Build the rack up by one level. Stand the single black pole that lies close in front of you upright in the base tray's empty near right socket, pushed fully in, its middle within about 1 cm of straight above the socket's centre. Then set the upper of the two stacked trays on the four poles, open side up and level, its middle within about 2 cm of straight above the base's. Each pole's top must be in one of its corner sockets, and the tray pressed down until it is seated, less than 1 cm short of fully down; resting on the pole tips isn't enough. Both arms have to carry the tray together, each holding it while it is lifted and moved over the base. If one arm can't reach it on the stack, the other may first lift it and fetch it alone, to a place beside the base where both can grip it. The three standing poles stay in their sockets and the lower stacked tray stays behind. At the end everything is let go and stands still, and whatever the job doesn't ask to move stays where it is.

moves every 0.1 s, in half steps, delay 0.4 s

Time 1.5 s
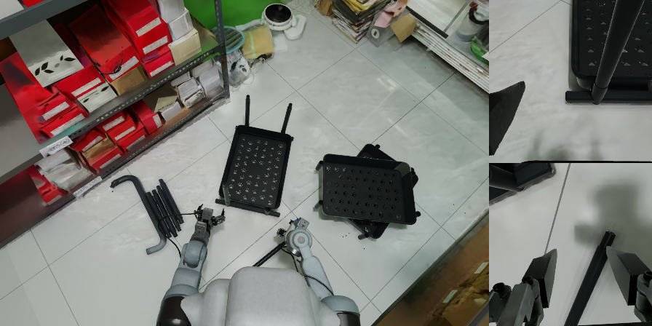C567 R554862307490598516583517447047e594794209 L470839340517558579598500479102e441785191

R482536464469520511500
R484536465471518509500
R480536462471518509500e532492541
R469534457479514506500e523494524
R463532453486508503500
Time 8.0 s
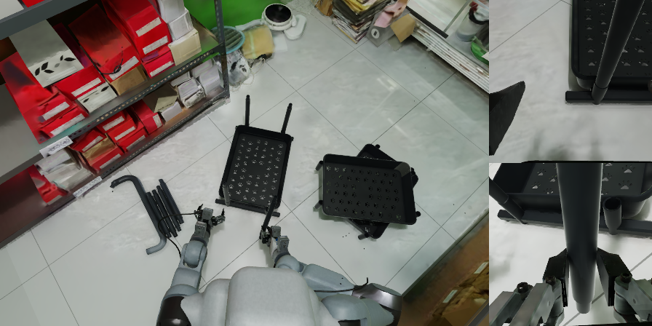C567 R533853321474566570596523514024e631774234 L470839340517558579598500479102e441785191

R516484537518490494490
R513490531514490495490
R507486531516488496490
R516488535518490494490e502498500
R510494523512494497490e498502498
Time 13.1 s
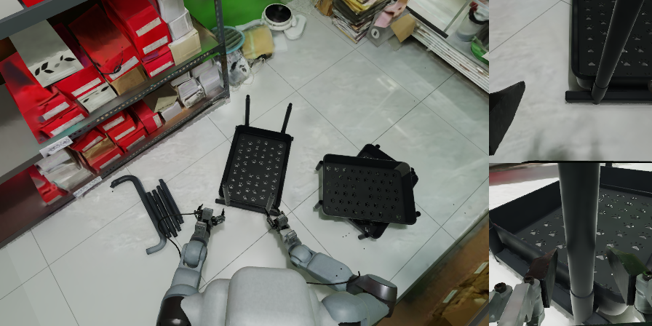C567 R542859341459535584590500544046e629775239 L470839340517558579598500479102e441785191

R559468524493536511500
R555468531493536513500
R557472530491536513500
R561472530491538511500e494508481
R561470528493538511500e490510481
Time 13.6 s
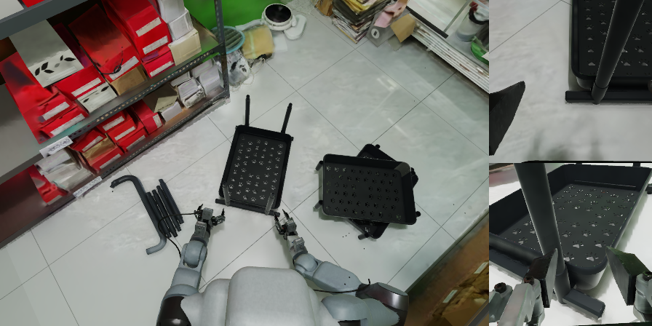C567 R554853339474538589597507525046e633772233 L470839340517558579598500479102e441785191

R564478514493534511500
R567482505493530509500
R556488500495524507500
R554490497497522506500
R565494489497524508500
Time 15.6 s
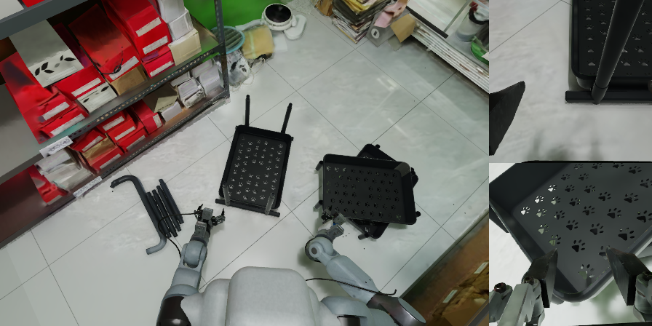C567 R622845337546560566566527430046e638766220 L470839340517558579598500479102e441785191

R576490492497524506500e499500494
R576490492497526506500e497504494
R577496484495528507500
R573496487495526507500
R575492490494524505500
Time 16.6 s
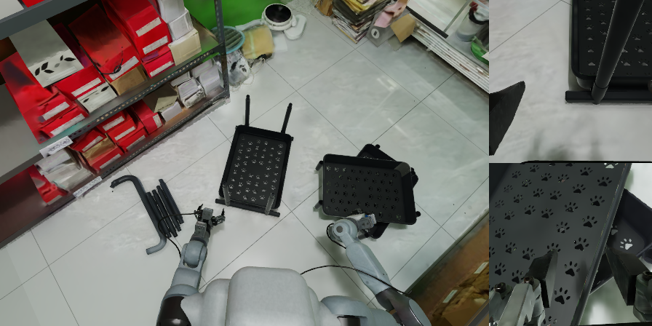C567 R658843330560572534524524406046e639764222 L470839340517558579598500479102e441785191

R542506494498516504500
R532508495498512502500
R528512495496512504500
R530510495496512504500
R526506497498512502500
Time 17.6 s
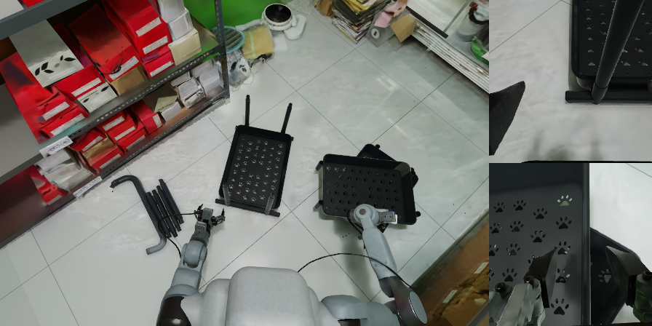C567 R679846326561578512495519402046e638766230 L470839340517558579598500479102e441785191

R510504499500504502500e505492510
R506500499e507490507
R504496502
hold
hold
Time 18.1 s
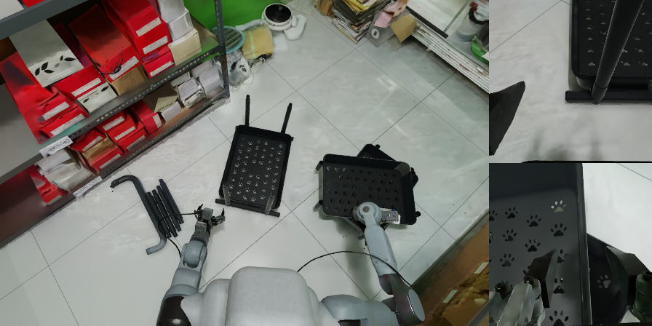C567 R682848325560579508490518402046e637767232 L470839340517558579598500479102e441785191

R517524504
R535548507500502500500
R530546499 Le471494507
R534544499 Le463492510
R541550504
R532544497498502500500
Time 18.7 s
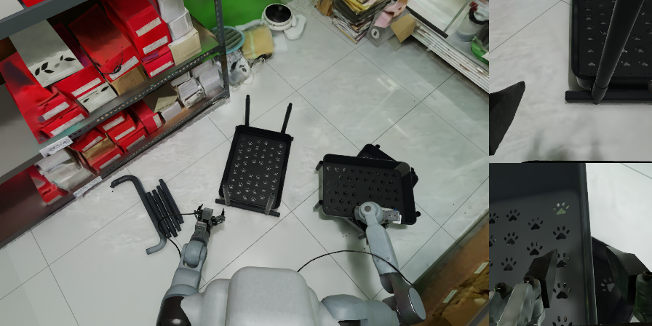C567 R686851327560579509490519402046e637767233 L470839340517558579598500479102e441785192

R522530496498502500486
R518522502498502500486 Le467492509
R510516499498500500460 Le467492509
R502506500500500500465
R500502500500500500478
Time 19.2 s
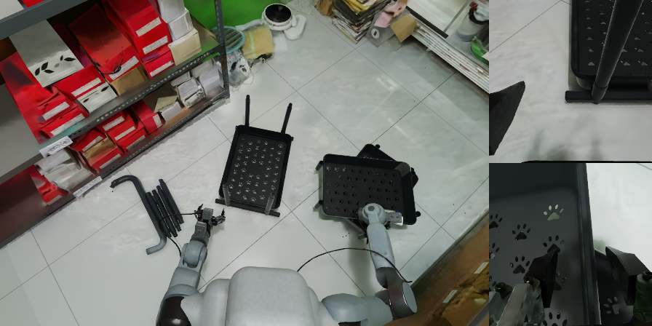C567 R694861327561579508489518402042e634770238 L470839340517558579598500479102e437784192

hold
hold
hold
hold
R498482500 L528490495496504500460
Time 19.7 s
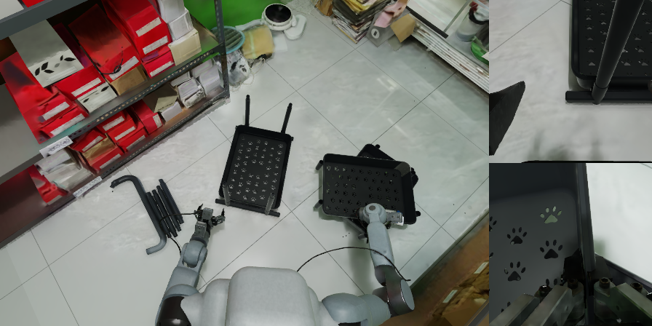C567 R695863327561579507488518402002e633771239 L470839340517558579598500479102e434784193

R498462500500496500499 L555480488494506499460
R502448504 L571470489494508499460
R503450510504490500499 L571472489494508499472e492508523
R499458510502482500499 L571470491494508499484e487510529
R499462506502480500499 L569472489494510499492
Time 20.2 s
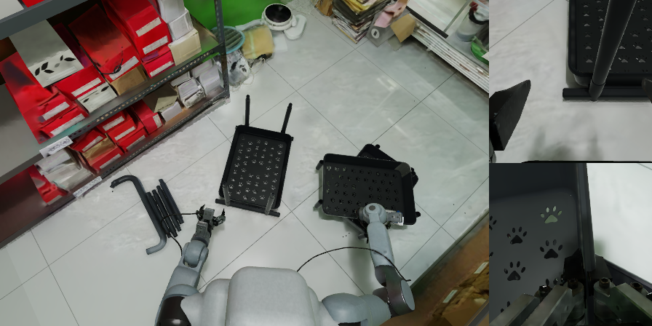C567 R694861326560580506489516402002e634770238 L475838339518561577597500477074e434784195

R499464508502478500499 L571470489494510499500
R497466512502474500499 L571472489494508499500
R495470513502472500499 L569472489494510501500
R493472513502472500499e518472464 L571472487494512501500e431492610
R491470515502472500499e517472466 L571470489496512500500
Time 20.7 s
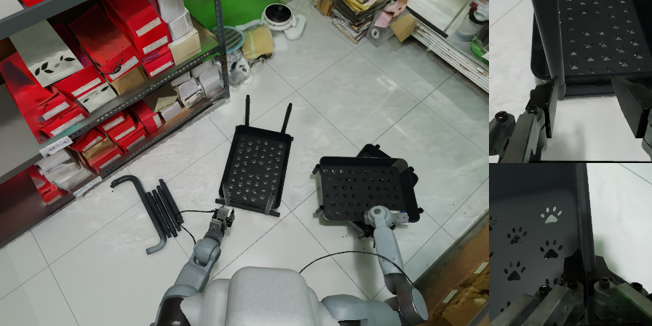C567 R694852326558580514502516401002e640763230 L492832335524566571596497471046e431786203

R491470515504474500499 L571472489496510498500
R490468517504474500499 L573476489494510499500e486500602
R486470518502472500499 L571476491494510501500e495500607
R482470520502472500499 L570474493494510501500
R482470520502474498499 L571478491494510499500
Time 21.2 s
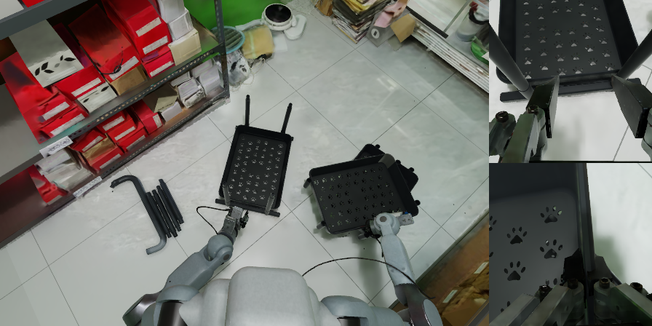C567 R693847328553580529526517405002e645755223 L509826332529570565593494465046e419786226

R478470522502474500499 L574482493494510499500e529504584
R476472523502472500499 L570486493494510501500e531502583
R476470523502472500499 L570484495494508501500
R472470523500472500499 L573486491492508499500
R470470525500474500499 L571486491494510499500e545500568
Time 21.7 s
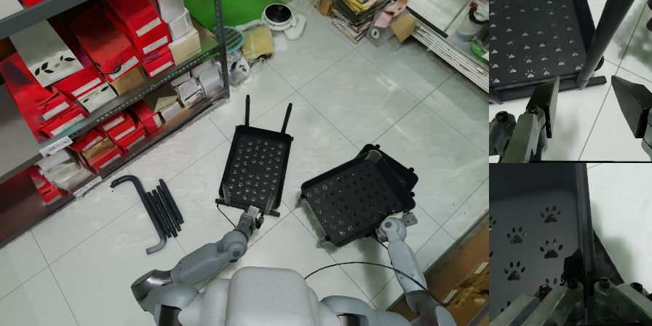C567 R689842331545580540548517414002e649746218 L526821329535574557590490458046e423788247

R469470527502474500499 L568486495494510501500e543494570
R464470526502472500499 L570486495494508501500
R466472524502474500499 L566486495494508501500
R478480516502484500499 L540494494496504500500e523484550
R479484514502488500499 L530494501498504500500e509478553
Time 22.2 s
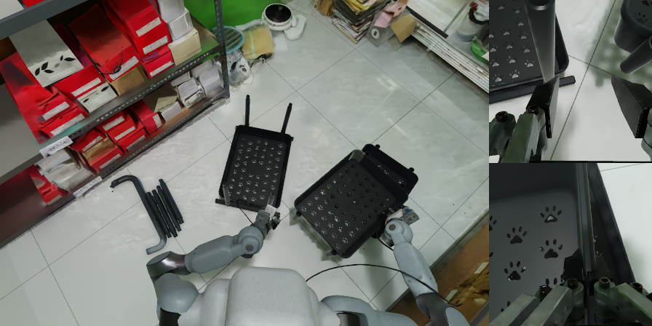C567 R682836336534580550566517427002e653736217 L544818326539578549587487452046e433788263

R475484515502486500499 L530496499
R476482517502486500499 L532494499498504500500
R481486512500488500499 L527496493e511476545
R483488512500490500499 L518496498496502500500e499466554
R485488510502492500499e500500498 L512496503
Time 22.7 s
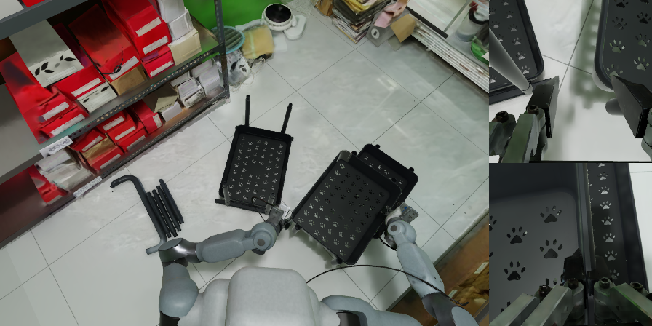C567 R676833339526579555577517439002e654731218 L556815325541579545584485448046e441786275

R485488512502494500499 L512498503
R485488512502494502499 L516498498498502500500e502470540
R485488512502494502499 L516498498e497460551
R489488511502494500499 L509496507
R493490509 L508502497
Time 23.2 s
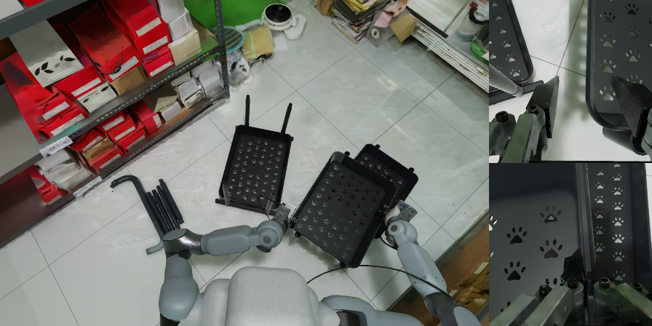C567 R674831340522580556581516444002e655729218 L560814325542580542583483447046e444782283

R495492507 L504500498e497488512
R495492507 Le495488511
R495492507
R495492507
R496494504
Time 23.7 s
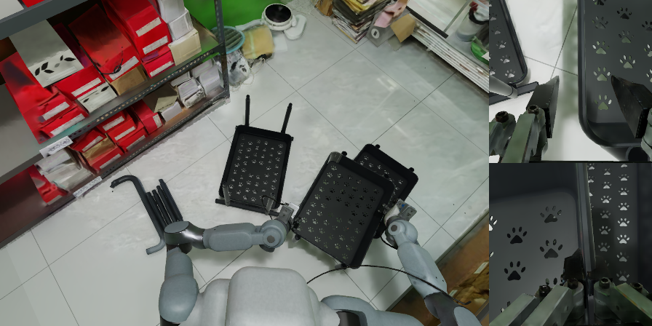C567 R672831341520579557583517447002e655729218 L563814324543581541583483447046e445777289

R498496504
hold
hold
hold
hold
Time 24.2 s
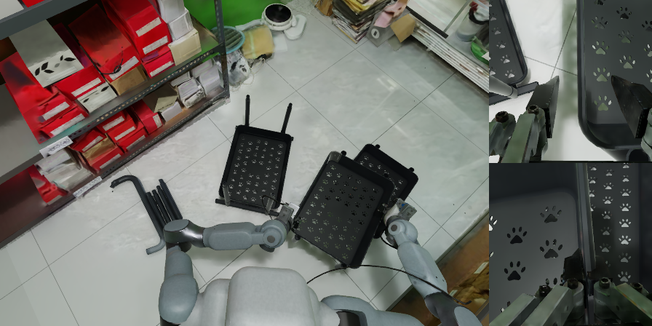C567 R671830342520579558583517448002e655728218 L563814324543581541583483447046e445776290

L513526511500502500500
L526550523
L520552522e509478527
L522550522e511472533
L525552532
L521550526498500500500
L514536517498500500485
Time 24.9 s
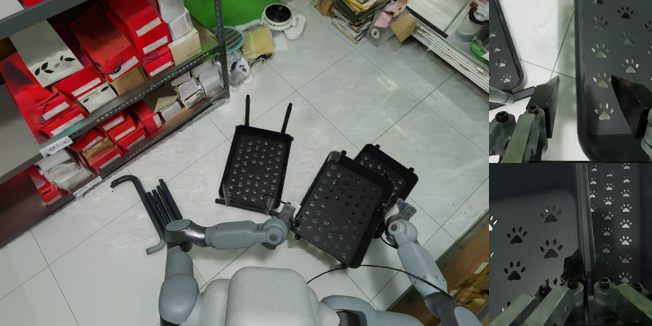C567 R671830342520579558583517448002e655728218 L567820326544580540582482446046e446776291

L510524515500498500485e512486517
L509514505500500500460e510486517
L503504506500500502465
L502498502500500500477
hold
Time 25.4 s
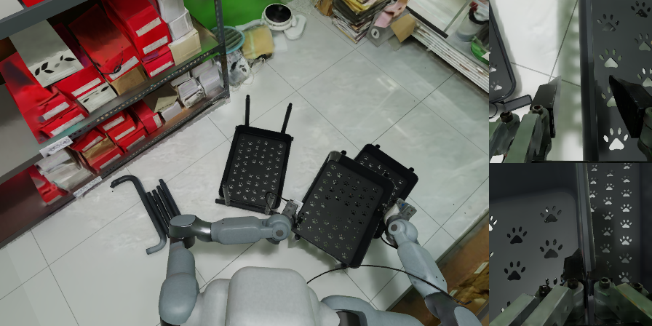C567 R671830342520579558583517448002e655728218 L572831332544581540582481446035e449773295

L502496500
L502496500
L502498500
R501456514 L503454514
R503414530 L505410526
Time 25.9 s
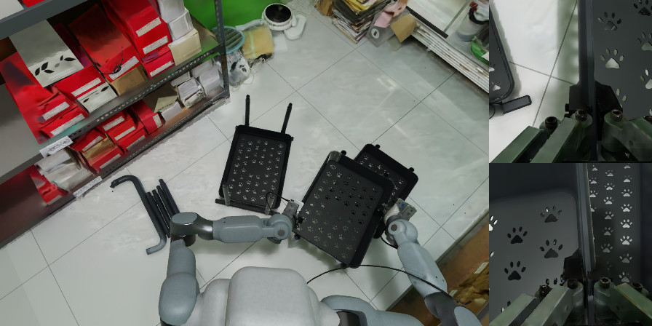C567 R671830342520579558583518448002e655725219 L572832332543581540582482446003e450770298

R505382546 L508382541
R504386542 L508386537502498500498e513440551
R504390540500498498498 L507388533e514428555
R504388542 L506386536
R500396542502496498498e495454513 L502392536
R496404541e495468513 L499400534502498498498e502424540
R477430547502496500499 L481428532e481424534
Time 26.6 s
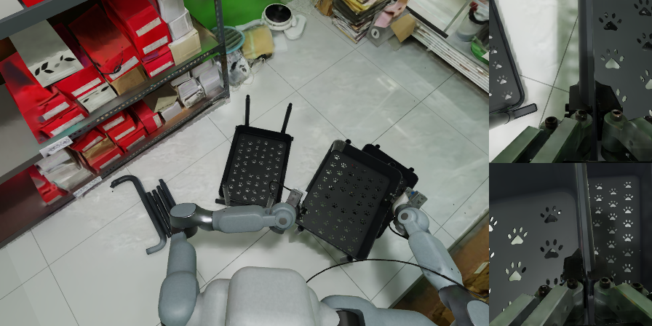C567 R672805350519580557583518447003e656710224 L572807340542581540583482447003e451760305

R459454550 L463452534502496500498
R459484536498496500499 L464476522
R455494535498494500498 L460488520500496500498e461456508
R446502540 L452496521500494500498e448450505
R438504544500494500499 L444496524
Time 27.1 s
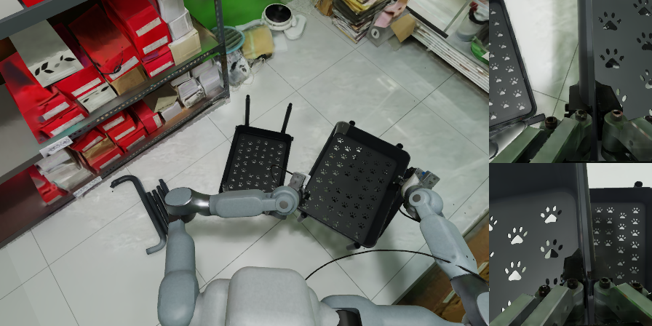C567 R667785361518579559585518450002e655695232 L568787348542581541584482449003e449745314

R460504526 L465498514500496500498
R460504526500496500498 L467500511
R449504535500496500499 L455500517500496500498e457468494
R438502544500494500499 L446498522500494498498e449464491
R461502530 L467496513
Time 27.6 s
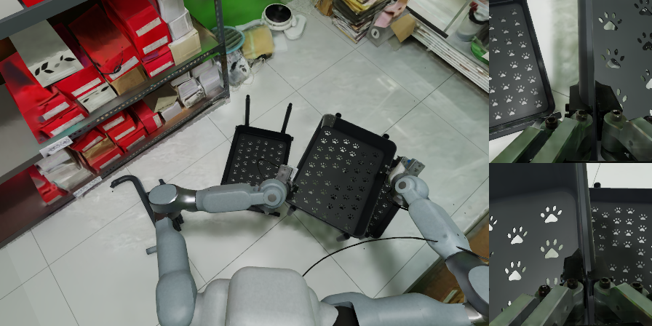C567 R656784370516579559587517454002e651685245 L557786354540581543586483452003e438737314

R461504528500496500499 L467498513500496500498
R451504535500494500499 L457498516
R440500544500494500499e483502548 L448496523500496500498
R461500530e493510527 L467496515e473480491
R461502530500496500499 L467498513500496498498e473480489
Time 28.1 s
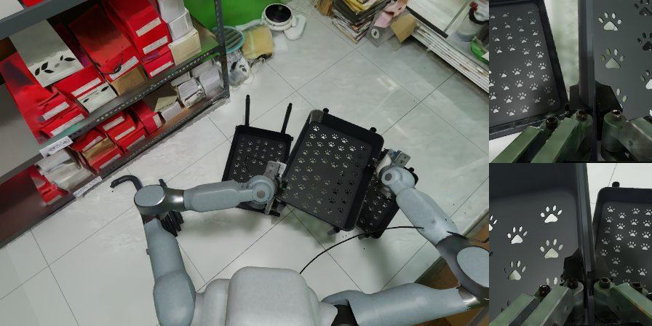C567 R644784378513579559588517457002e647682255 L546786358538581544588483456003e429732311

R449504535500494500499 L457498516500496498498
R438502544500494500499 L446496524500494500498
R461502530 L467496515
R461502530500496500499e493516527 L467496515500496500498
R451504535500496500499e489522533 L460498520500496498498
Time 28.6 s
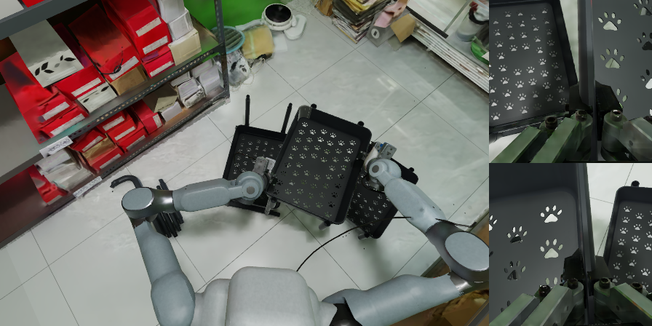C567 R632784387511579560590517461002e643682264 L535786363537581546590482459003e421730308

R438502544500494500499 L448498525500494498498e464478478
R459502530 L467496515e477476488
R461502528500496502499 L467496515
R451504535500496502499e485522532 L460498520500496500498
R438502544500494500499e480526540 L446498526500494500498
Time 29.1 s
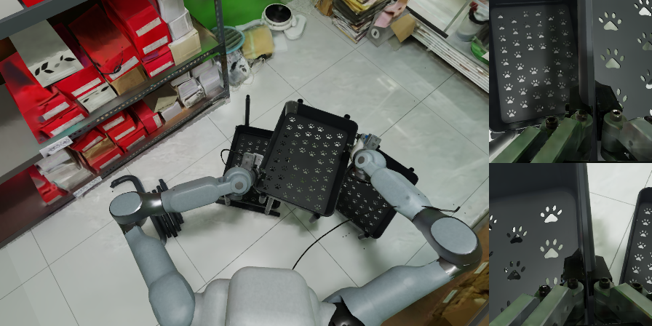C567 R619784396509579560592517464002e638683274 L523787368534581547591483463003e413728303

R457500531 L466498518
R457500531500496500499 L466496518500496498498
R449504535500496500499 L460498520500496498498e478478484
R438502544500494500499e472526539 L448498525500494500498e474474481
R461502530e490530523 L468496517
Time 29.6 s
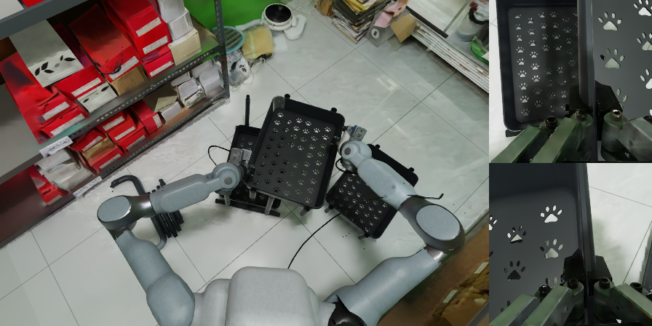C567 R607784404506579561593517468002e633687283 L513786373533581549593483467003e407724298

R459504528500496502499 L468496517500496500498
R447504535 L458498520500496498498
R436502543500494500499 L448498525500494498498
R459502528e480526524 L468496517e487480489
R461504528500496500499e482532522 L470498517500496500498e489476491
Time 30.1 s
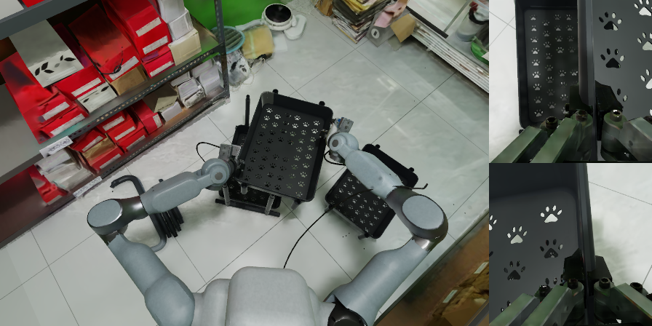C567 R597784412504579561594517471002e627690290 L503786377531581550594483470003e402721295

R449508535500496502499 L458500522
R442506540500496502499 L452500525500496498498
R459504528 L468500517
R470508521500498500499e482528518 L477504514500496498498
R474512519e485532516 L479508512e496484496
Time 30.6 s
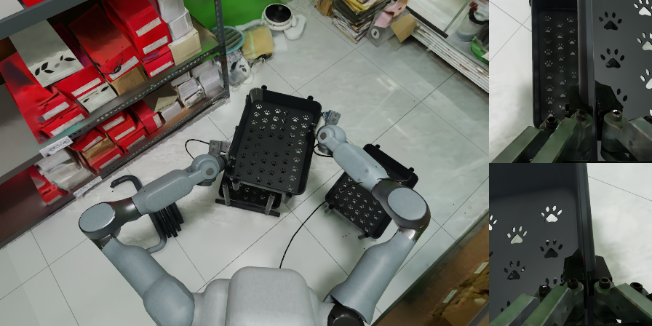C567 R583785421502579561595517475002e620695298 L491787382529581551595483474003e398718291

R472514517 L479508512e496480496
R477510514500498502499 L481502512
R483508512 L489502509
R487508507 L491502507
R487508507 L490502505500498500498
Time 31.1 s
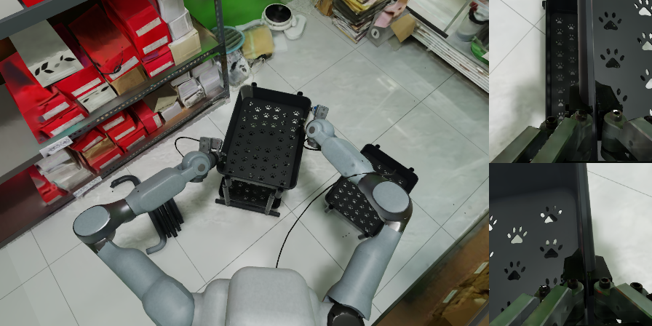C567 R575786427500579561596517477002e613700303 L483789386528581552596483476003e396717288

R487508507e493520507 L492504505e500480502
R487508507e493522507 L491504507e500476502
R488508505 L493502507
R494504503 L498500504
R498502500
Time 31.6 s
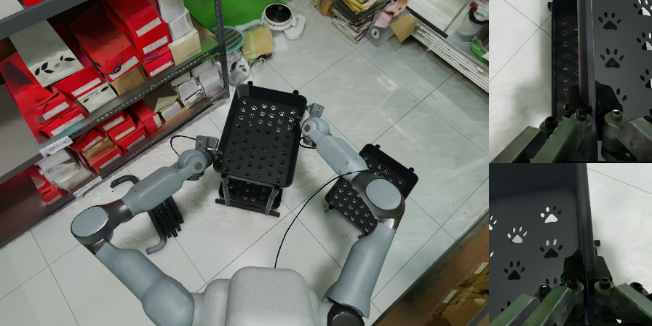C567 R571787429500579561596517478002e610701305 L481789387527581552596483476003e395715287

R498502500
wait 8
R500506502498498500499 L504504498
R500512502 L506508497500498498498
R500516502 L506514497
R500518498 L502516498
R500518498 L502514498e505488506
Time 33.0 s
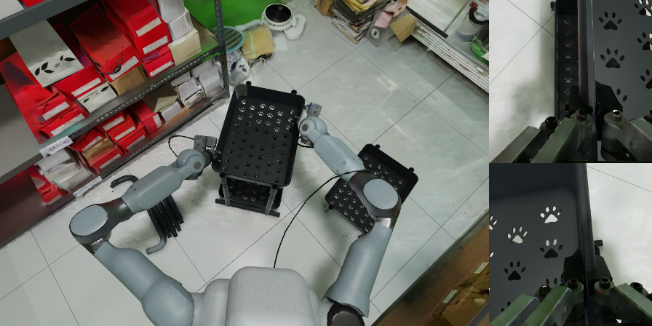C567 R570788431499579561596518478002e609704306 L479790388527581552596483477003e395713287

R500516498 L502514500e505486506
R498516500 L500512502
R498518500 L498514502
R498522500 L500518500
R500524498 L500520500
